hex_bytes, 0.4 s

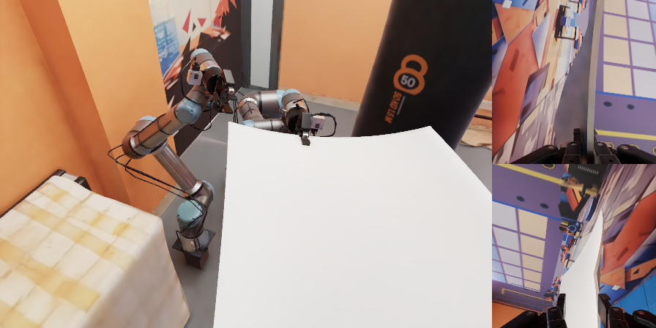R -44 498 819, 38 5 -92, -28 96 -6, 40. L 172 583 740, 1 -9 -100, 14 -99 9, 10. Camera 1570, 0 67 75, 100 0 0

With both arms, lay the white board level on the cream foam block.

7FD8097FC8008008008B7800800800800800800FEF
